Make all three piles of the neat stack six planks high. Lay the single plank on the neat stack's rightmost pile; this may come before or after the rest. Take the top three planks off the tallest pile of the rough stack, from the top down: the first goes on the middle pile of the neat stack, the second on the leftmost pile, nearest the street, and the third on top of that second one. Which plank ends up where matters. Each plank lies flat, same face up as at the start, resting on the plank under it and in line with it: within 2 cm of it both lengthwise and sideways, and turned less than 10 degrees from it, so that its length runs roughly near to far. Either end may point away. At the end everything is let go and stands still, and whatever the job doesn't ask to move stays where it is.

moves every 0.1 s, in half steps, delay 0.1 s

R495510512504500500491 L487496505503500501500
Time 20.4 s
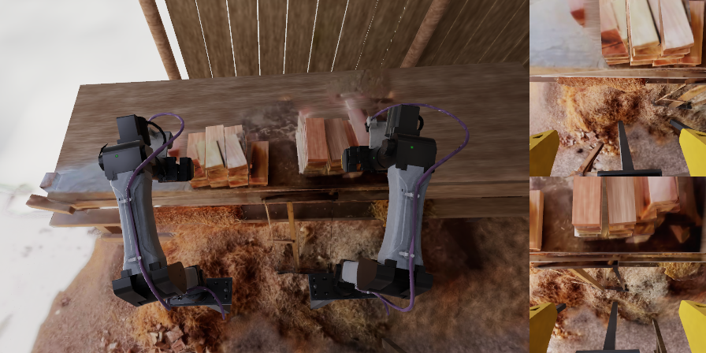C560 R569663355499588548600501501093 L432667351502590543600497502093

R489520525509500499491 L473492509507500500500
R479540547516502500495 L447484516513500502500
R468542565528504500500 L434476526519502501500
R461548589540506498500 L415464537527506503500
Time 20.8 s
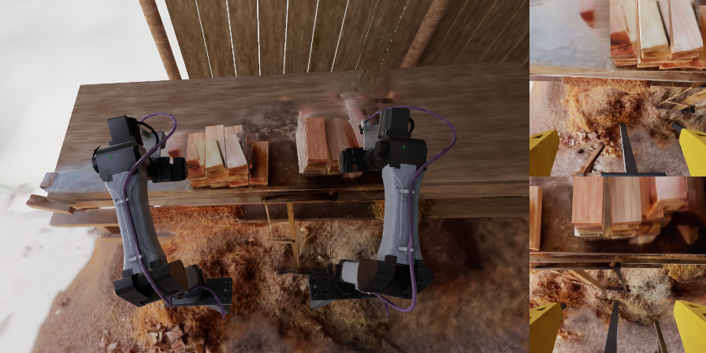C560 R566673359497588547600502503085 L424667351499589545600498507093

R458550612552508498500 L402448547536510502500
R455552630559510498500 L390438554542512506500
R455550643564514500500 L386434559545514506500
R456538648567514501500 L393436559545516506500
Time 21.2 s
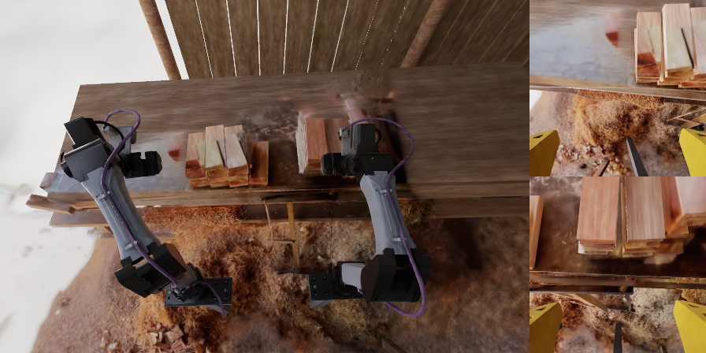C560 R557690372498580560600500504085 L404662356496582557599498510093

R458536651565514502500 L399436558543516507500
R465526636559514503500 L420440550541516507500
R471512618557512502500 L434444545536516507500
R479490593550512503500 L457452534531514505500
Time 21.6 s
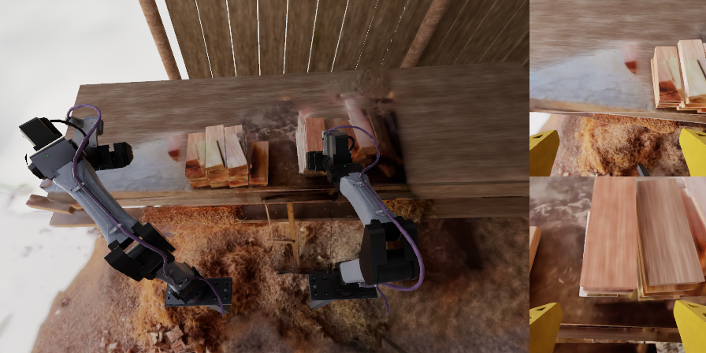C560 R550704389500567574600498502085 L387657362495572569600499509093

R485478573541510504500 L468458528525514504500
R492470551532508503500 L486466520518512503500
R497472532523506503500 L495470515514510504500
R501478518515506503500 L503476510511508503500
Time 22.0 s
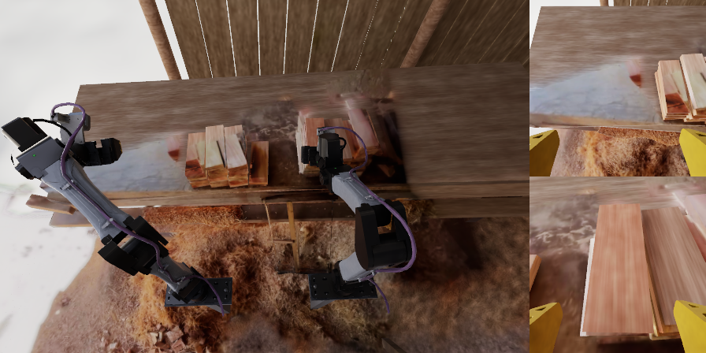C560 R548703397501556583600499499085 L383654365496568573600499507093

R500486512511504503500 L505478509511508503500
R500492507508504502500 L502478508510508501500
R500494507505504501500 L504478507510506501500
R500496504 L501482506508504502500
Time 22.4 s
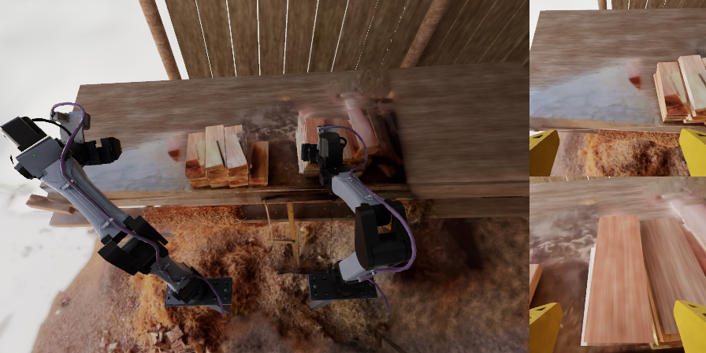C560 R548702398502554584600500498085 L383653365497566575600500505093

R499498503 L502490503
L501494502
hold
hold
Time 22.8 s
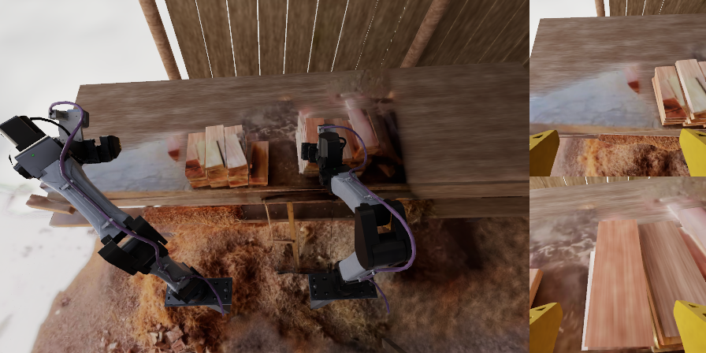C560 R548701398503552585600500497085 L383652366498564577600500503093

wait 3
R498504501
R499508503
R502520511
R501530518
R503544526
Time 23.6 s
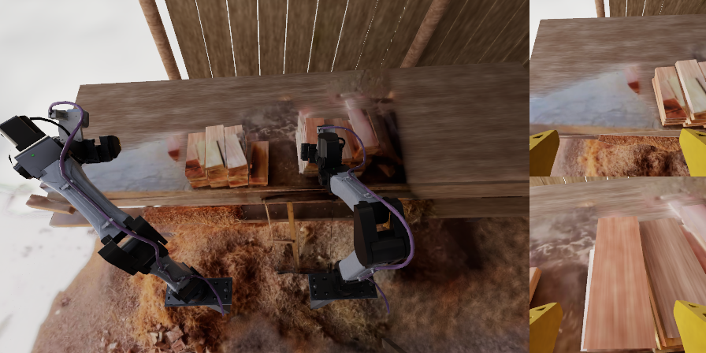C560 R548704399503554584600500497085 L383652366497564577600500503093

R505550532
R506544534
R503534533507498500500
R503516526507498500500
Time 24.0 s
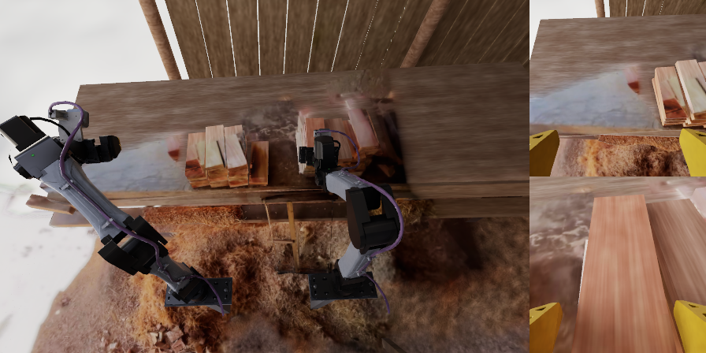C560 R547715403503556583600499497085 L383652366497564577600500503093

R504502519507498500500
R505492513507498500500
R506490510505498501500
R505494509
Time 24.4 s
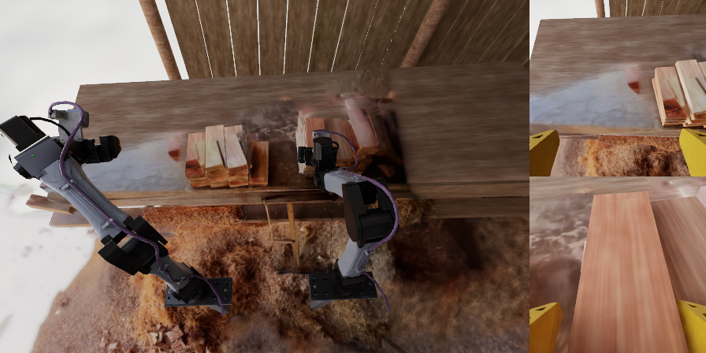C560 R547715405503553585600500497085 L383652366497564577600500503093

R506498506
R505498504
R505498504
R500496504
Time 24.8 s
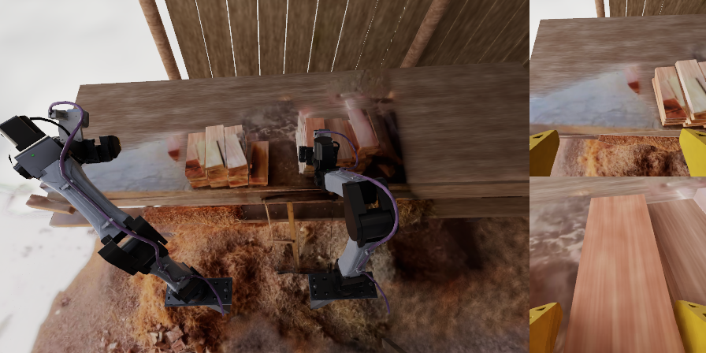C560 R548715405504553585600500496085 L383652366497564577600500503093

R498498504
R497498502
R497496502
R497496502
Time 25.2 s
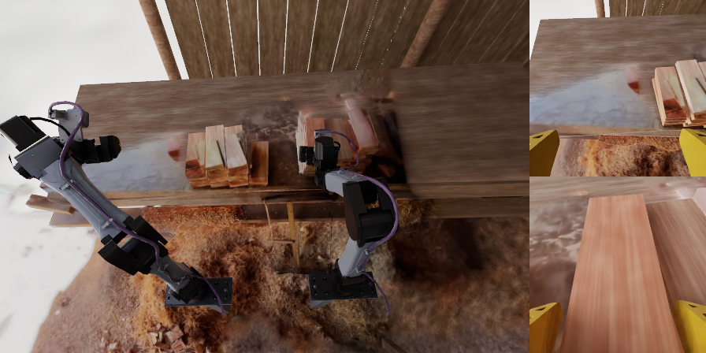C560 R548716405503553585600500497085 L383652366497564577600500503093

R498496501
R499496503
R499496503
R499496503
R501496502
R499496503
R499496503
R499496503
R501496502
R501496502
R501496502
R501496502
R501496502
R499496503
R500496500502500499471
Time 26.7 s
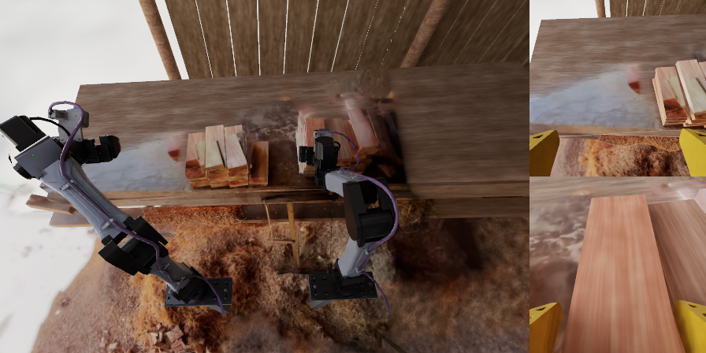C560 R548715405502553585600500497085 L383652366497564577600500504093

R500498500500500500471
R500500500500500500485
R499500498500500500487
R499500498500500500487
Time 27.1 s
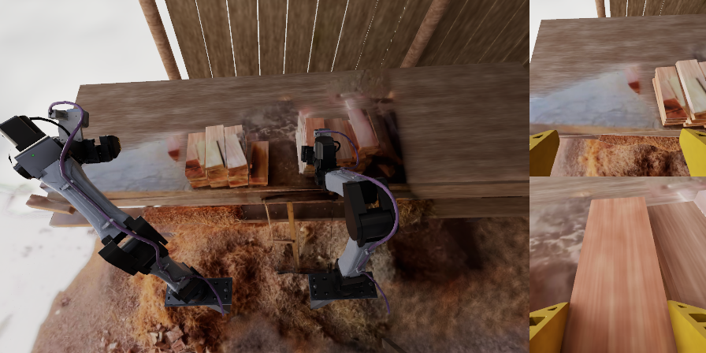C560 R548715405502553585600500497069 L383652366497564577600500504093

R500500500500500500487
R499482498
R499466498
R494430497
R490396494
R445380492
R402374494508498502490
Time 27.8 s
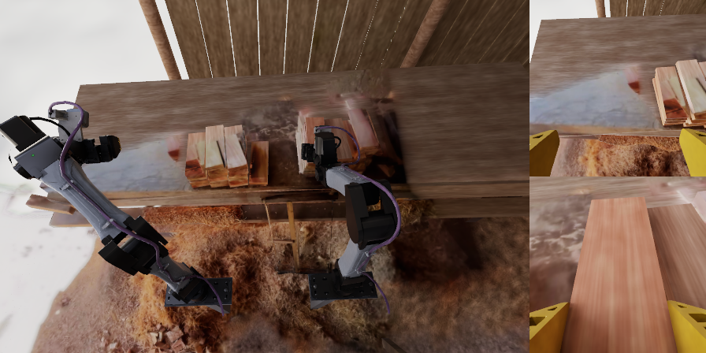C560 R547709406503556583600499498069 L383652366497564577600500504093

R356404490508496502490
R345440483504498502490
R357466483501506502490
R366484492501512502490
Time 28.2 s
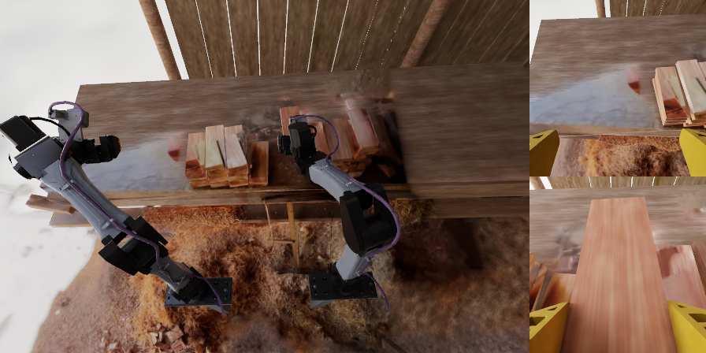C560 R518696404492553584600500510069 L383652366497564577600500504093

R366496496500514500490
R365498494500514500490
R364488495503514501490
R365482497505514501490
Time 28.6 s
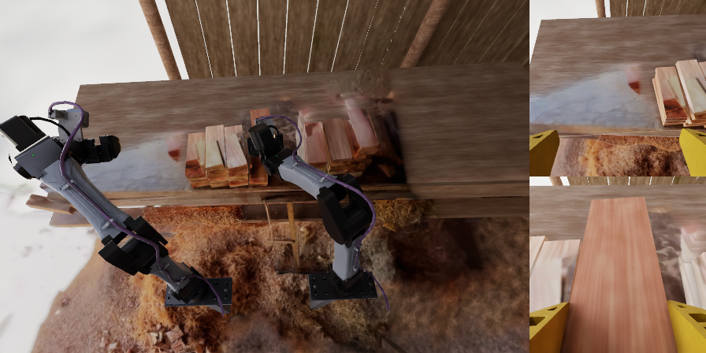C560 R491698403489555583599500513069 L383652366497564577600500504093

R366482496504514500490
R367488493502514499490
R375506491501512497490
R383522489500512496490
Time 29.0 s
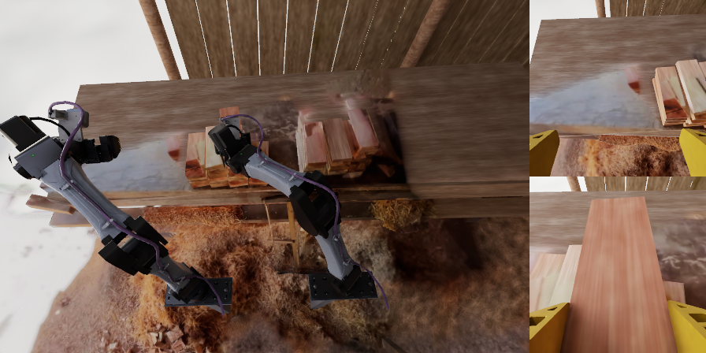C560 R463695403485553583599503516069 L383652366497564577600500504093

R421550490499514494490
R450570494500516493490
R493568495500516493490
R507548500503516494490
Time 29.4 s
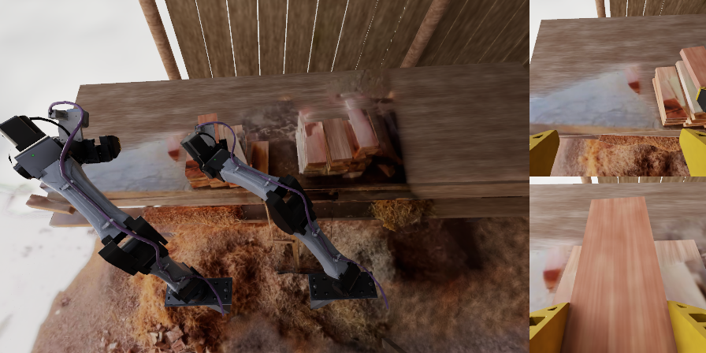C560 R448707401485556582598501517069 L383652366497564577600500504093

R516514504506516499490
R516500504509516499490
R516500504507514500490
R514500504507514500490
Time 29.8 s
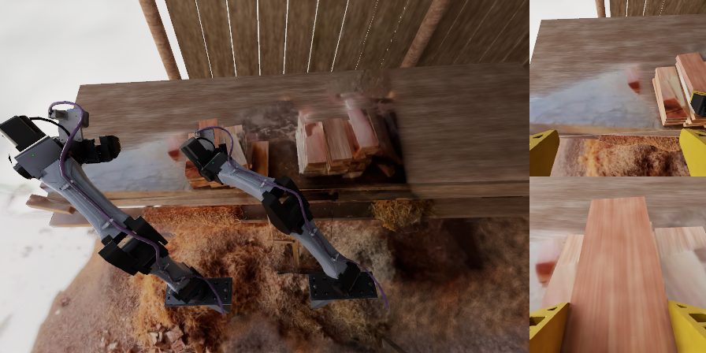C560 R448708401487556582599500516069 L383652366497564577600500504093

R514500504507514500490
R514500504507512500490
R514500504506512499490
R511500503506508499490
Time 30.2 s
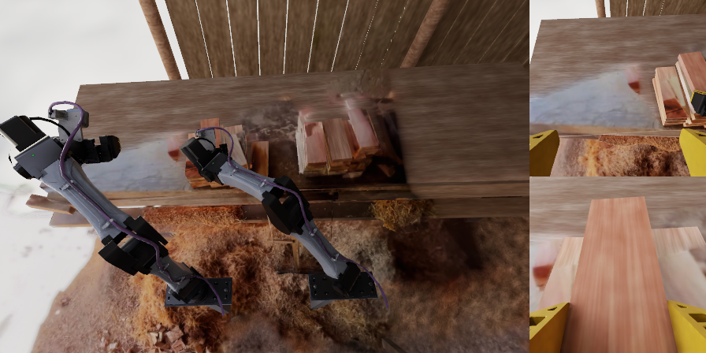C560 R450709401489555583599500513069 L383652366497564577600500504093

R506496503504506500490
R504498502
hold
hold
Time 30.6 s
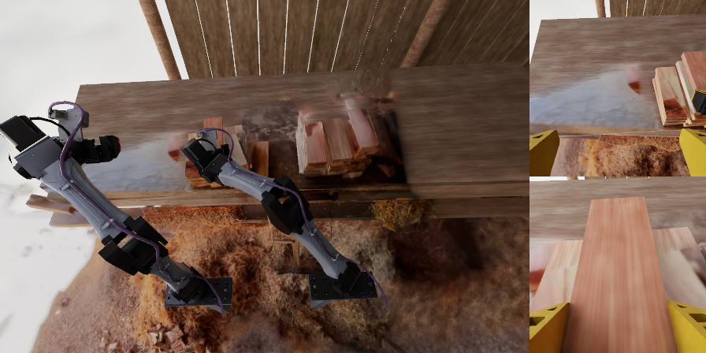C560 R451709402492553584600500509069 L383652366497564577600500504093

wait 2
R497500499
R497502499
R499510498
R499518498
R499530498
R499538498
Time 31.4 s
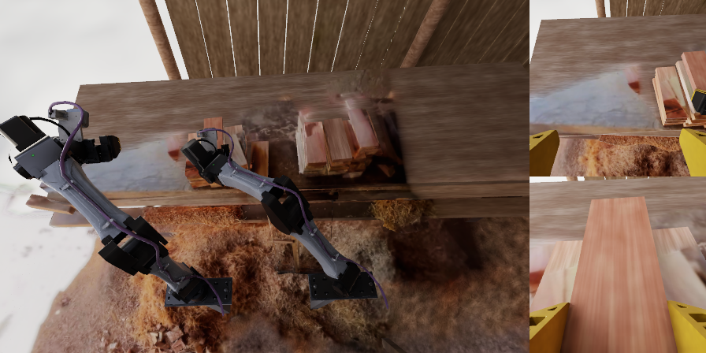C560 R451710402492553584600500509069 L383652366497564577600500504093

R497538499
R497538499
R497534499
R499530498
